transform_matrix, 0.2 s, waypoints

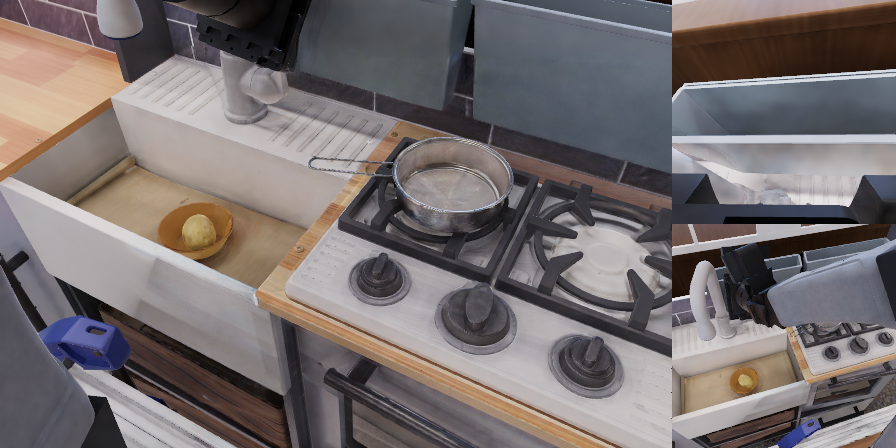R 423 161 73, 82 15 -56, 7 -98 -16, 37. Camera 11 -155 351, 61 37 -70, 50 -87 -3
matrix: 0.574 0.067 0.816 0.423 -0.093 -0.985 0.147 0.161 0.813 -0.161 -0.559 0.073; gripper: 0.037

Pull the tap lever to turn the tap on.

matrix: 0.560 0.053 0.827 0.428 -0.109 -0.985 0.137 0.159 0.821 -0.167 -0.546 0.079
